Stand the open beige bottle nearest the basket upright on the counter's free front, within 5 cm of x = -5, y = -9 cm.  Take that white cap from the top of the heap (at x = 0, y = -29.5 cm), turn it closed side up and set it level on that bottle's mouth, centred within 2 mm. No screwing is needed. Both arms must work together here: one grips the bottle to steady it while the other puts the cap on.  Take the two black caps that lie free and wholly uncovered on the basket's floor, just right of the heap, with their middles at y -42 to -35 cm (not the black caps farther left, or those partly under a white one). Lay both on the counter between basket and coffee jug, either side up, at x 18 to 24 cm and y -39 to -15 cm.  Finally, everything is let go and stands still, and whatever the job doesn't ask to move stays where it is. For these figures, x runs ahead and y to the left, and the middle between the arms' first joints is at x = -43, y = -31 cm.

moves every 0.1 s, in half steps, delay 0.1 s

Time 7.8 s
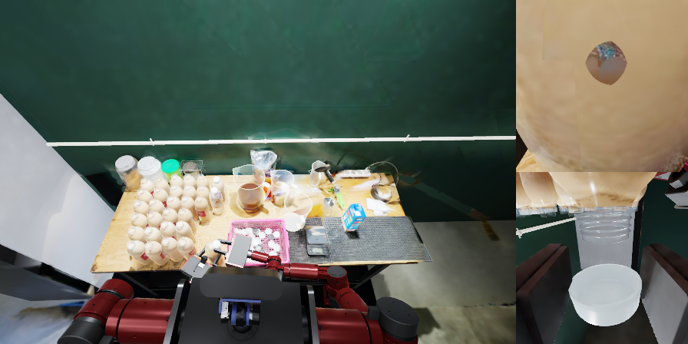C550 R452761349403500525475496403037e581740308 L446783351544514589589500455072e357756259

R482502501
R494500498 Le504500490
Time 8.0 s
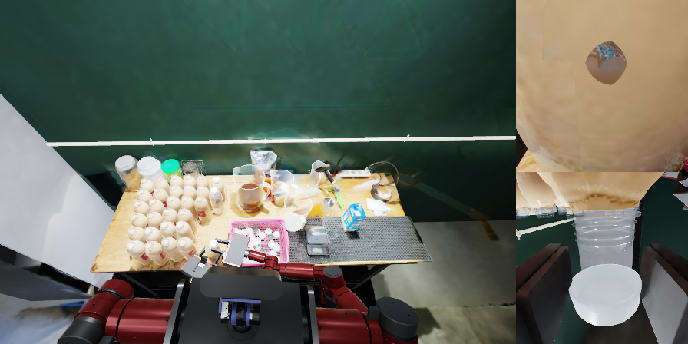C550 R449761349403500525475496403037e578739308 L446783351544514589589500455072e357756259

Le504500490
hold
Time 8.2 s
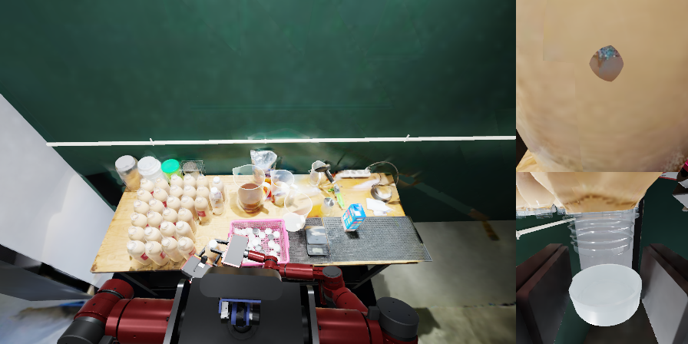C550 R449761349403500525475496403037e577739308 L446783351544514589589501455072e357756258

hold
hold
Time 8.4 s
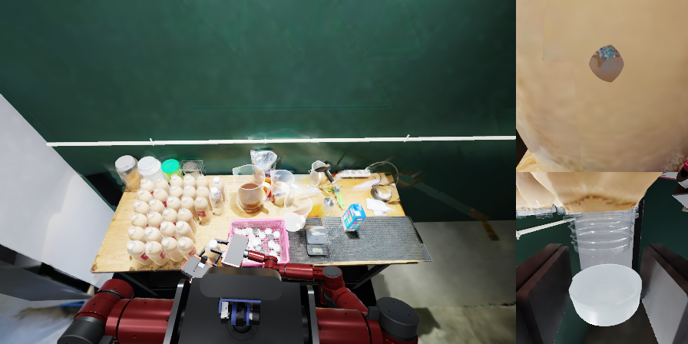C550 R449761349403500525475496403037e577739308 L446783351544514589589500455072e357756258

R496502500498500500509
R492506502496500502500
R486508505496500502500
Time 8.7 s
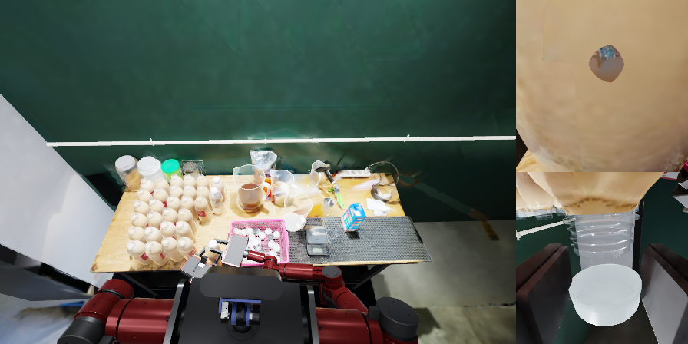C550 R448761349403500526475494403038e576739308 L446783351544514589589500455072e357756258

R480510505496498500500
R482506503
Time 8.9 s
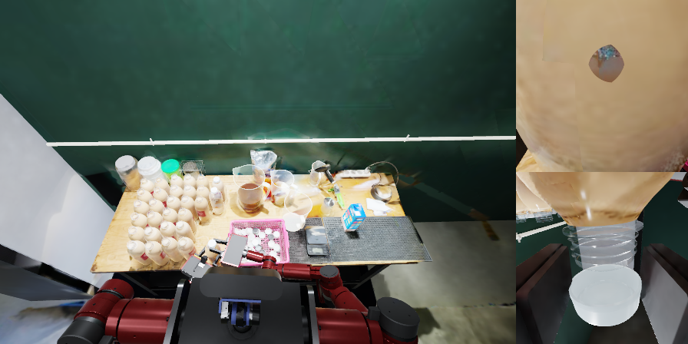C550 R447762350403500525475492404038e574738308 L446783351544514589589500455072e357756258

R486502503
R492502500
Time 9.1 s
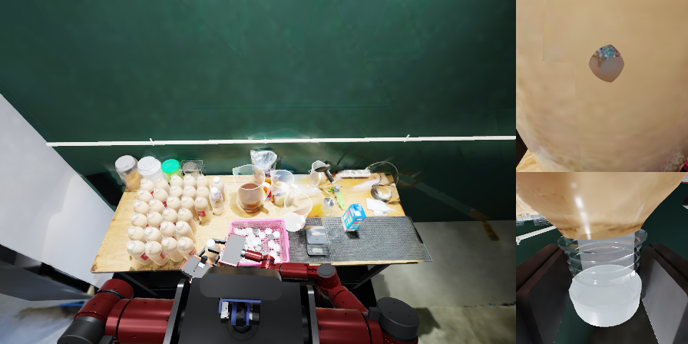C550 R445763350403500525475492403038e571737308 L446783351544514589589500455072e357756258

R498504498
R500510498
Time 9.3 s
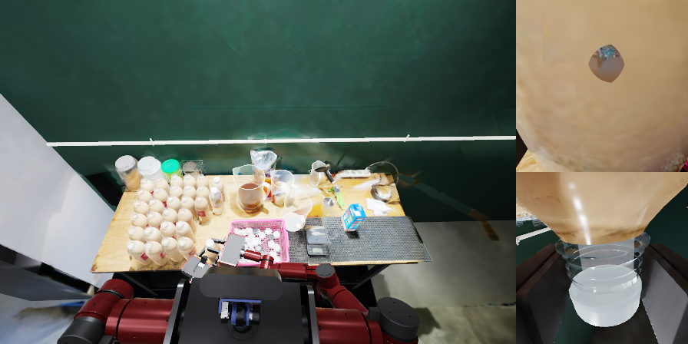C550 R445763350403500525475492403038e570736308 L446783351544514589589500455072e357756258

R500514500
R498512500
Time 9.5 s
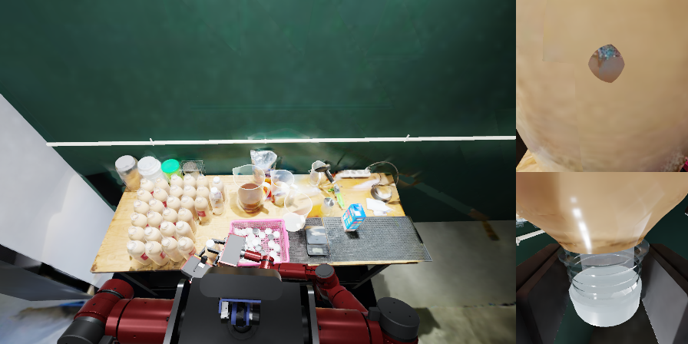C550 R445764350403500525475492403038e570736308 L446783351544514589589500455072e357756258

R498508498
R500506498
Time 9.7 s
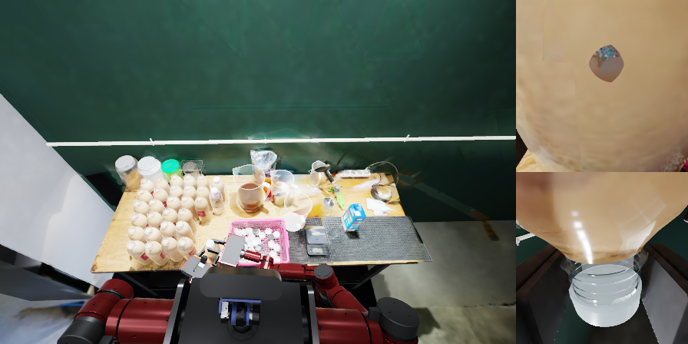C550 R445765350403499525475492403038e569736308 L446783351544514589590500455072e357756258

hold
hold
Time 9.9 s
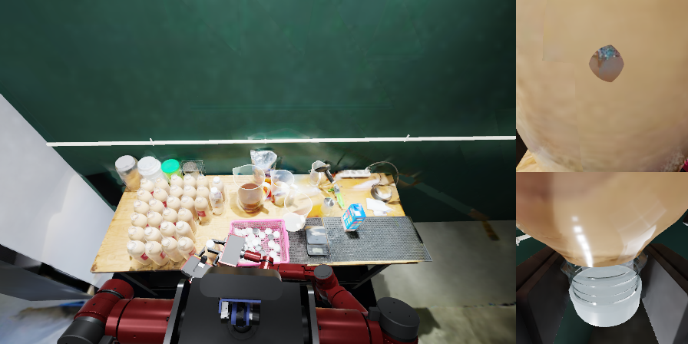C550 R445765350403499525475492403038e569736308 L446783351544514589590500455072e357756258

hold
R500502498498500500515
R500502498498500500515
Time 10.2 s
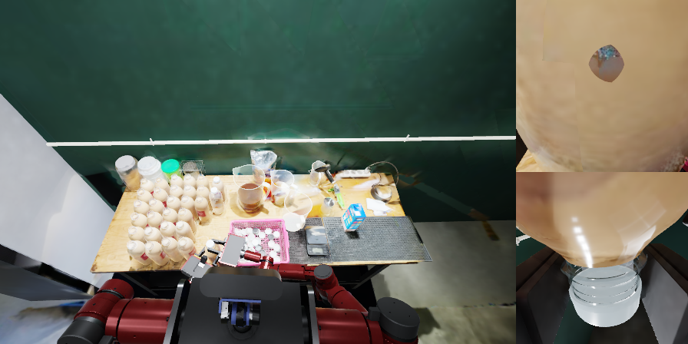C550 R445765350403500525475492403043e569736308 L446783351544514589589500455072e357756258

hold
hold
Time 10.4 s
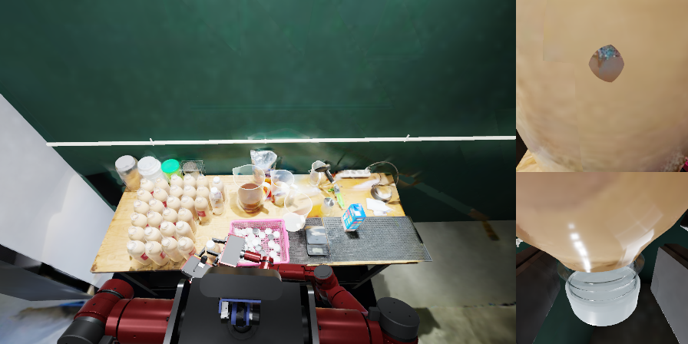C550 R444766350403500525475492403053e569736307 L446783351544514589589500455072e357756258

hold
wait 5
R512498497 L500500500500500500514
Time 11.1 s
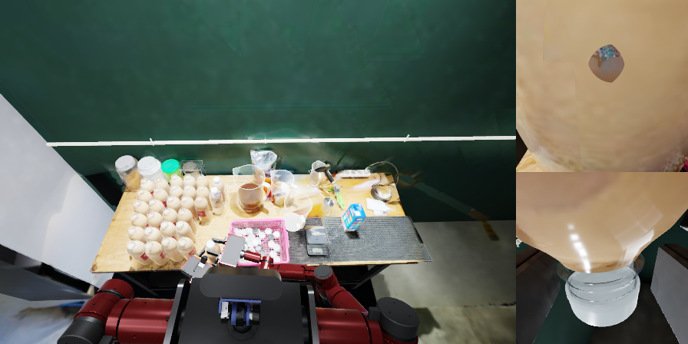C550 R444766350403500525475492403053e569737307 L446783351544514589589500455072e357756258

R526496495 L500500500500500500507
R544496492
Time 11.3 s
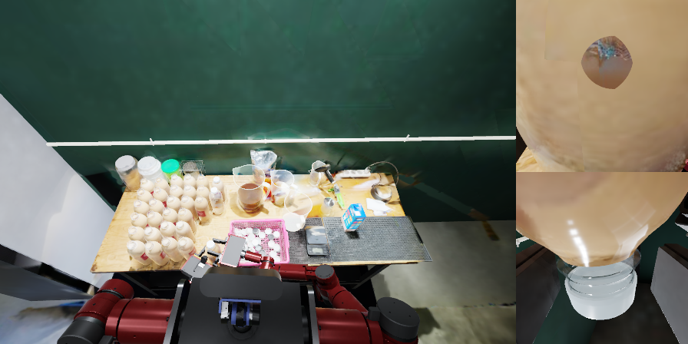C550 R446765349403500525476491403053e572737308 L446783351544514589589500455076e357756258

R556494489
R573502511519500477495 L500488500
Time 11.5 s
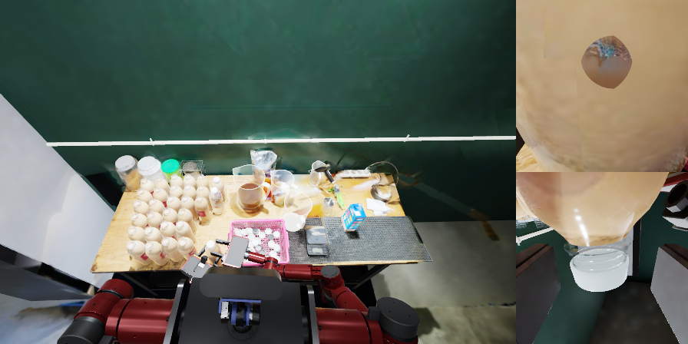C550 R451765348403500524476492403053e578739308 L446783351544514589589501455078e357756258

R586512532540500452495 L500476500
R596510550551500440500 L498460500
